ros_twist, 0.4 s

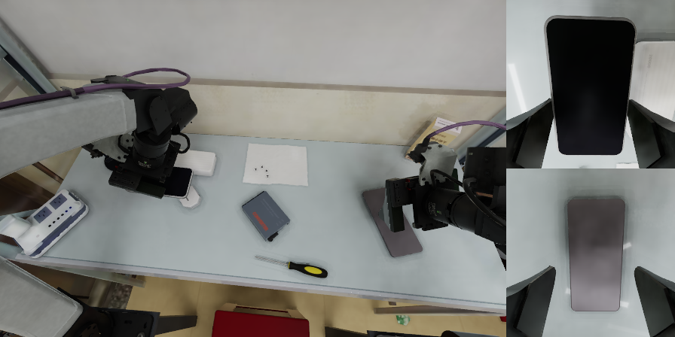R 268 -296 68, 58 15 -80, 25 -97 0, 87. L 306 249 81, 6 46 -88, 100 -7 3, 78. Camera 54 2 560, 52 6 -85, 7 -100 -3

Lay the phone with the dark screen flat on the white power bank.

right_twist: {linear: {x: 0.003, y: -0.002, z: -0.007}, angular: {x: 0.00, y: -0.01, z: -0.01}}
right_gripper: {position: 0.087}
left_twist: {linear: {x: 0.124, y: -0.043, z: -0.016}, angular: {x: 0.00, y: -0.03, z: 0.00}}
left_gripper: {position: 0.037}
